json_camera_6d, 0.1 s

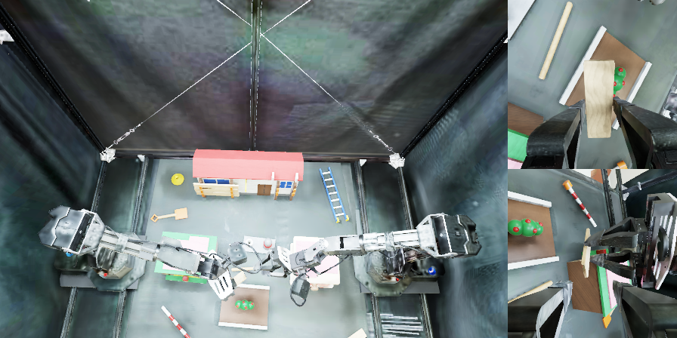R 21 308 1019, -84 42 33, -52 -52 -67, 37. L -69 355 1051, 45 48 76, 44 62 -65, 27. Camera 1238, 2 -43 -90
{"right": {"position": [0.021, 0.308, 1.019], "rotation": [0.110, 0.742, -0.661, -0.525, -0.521, -0.673], "gripper": 0.037}, "left": {"position": [-0.069, 0.355, 1.051], "rotation": [0.778, -0.625, -0.065, 0.443, 0.619, -0.649], "gripper": 0.027}}

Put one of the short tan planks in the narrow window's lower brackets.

{"right": {"position": [0.015, 0.296, 1.035], "rotation": [0.353, 0.653, -0.670, -0.516, -0.461, -0.722], "gripper": 0.038}, "left": {"position": [-0.049, 0.340, 1.046], "rotation": [0.737, -0.671, -0.081, 0.465, 0.591, -0.659], "gripper": 0.022}}
